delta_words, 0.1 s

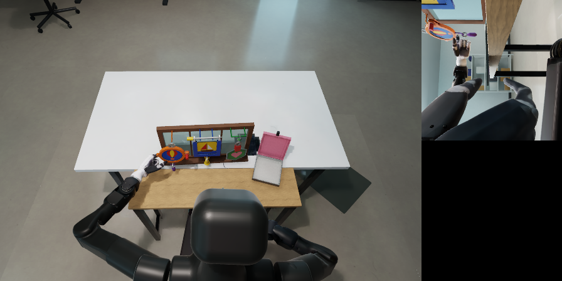R 112 1205 373, -86 1 51, 1 100 0, 32, tips 2 89 168, 1 141 182, -12 97 120, -32 101 120, -51 103 118. L -196 1036 582, 99 2 11, -12 12 99, 13, tips -13 114 154, -13 154 160, 5 116 106, 20 117 104, 41 119 104. Camera 1200, 1 83 56, 100 -1 0

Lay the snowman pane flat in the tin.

R close 1i500499500 L right 1 away 2 tipaway 0 close 13t500500500i500499500m500500500
